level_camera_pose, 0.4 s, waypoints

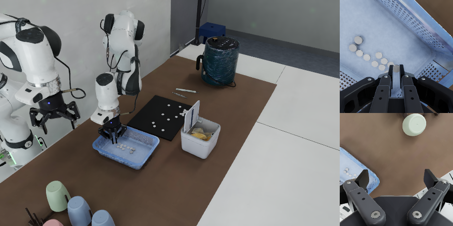R -374 622 689, 0 100 0, -95 0 -30, 88. L -253 889 915, 0 100 0, -98 0 -22, 13. Camera 943, 1 62 79, 100 -1 0
R406655422500600500405500470088 L437722479500600500402500478013

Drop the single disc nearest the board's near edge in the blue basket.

L437720479500600500402500478034
